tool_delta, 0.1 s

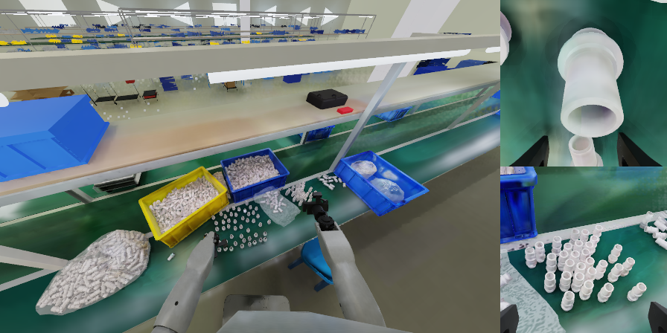R 378 752 438, 10 44 89, 99 -17 -3, 89. L -241 966 196, -24 96 -10, 41 0 -91, 47. Base. Camera 981, 0 72 69, 100 -1 0

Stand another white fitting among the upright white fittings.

R500500500500500500500 L500500500500500500498 B500500500
